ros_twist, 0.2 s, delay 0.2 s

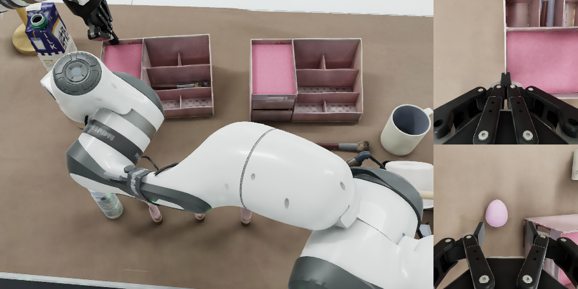R 469 343 82, 29 27 -92, 94 11 33, 62. L 702 346 114, 3 -26 -97, -99 -12 0, 3. Camera -5 -3 863, 50 8 -86, 9 -99 -4

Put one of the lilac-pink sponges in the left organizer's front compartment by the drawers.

right_twist: {linear: {x: 0.000, y: 0.001, z: 0.002}, angular: {x: 0.00, y: 0.00, z: 0.00}}
right_gripper: {position: 0.062}
left_twist: {linear: {x: 0.000, y: 0.000, z: 0.000}, angular: {x: 0.00, y: 0.00, z: 0.00}}
left_gripper: {position: 0.000}
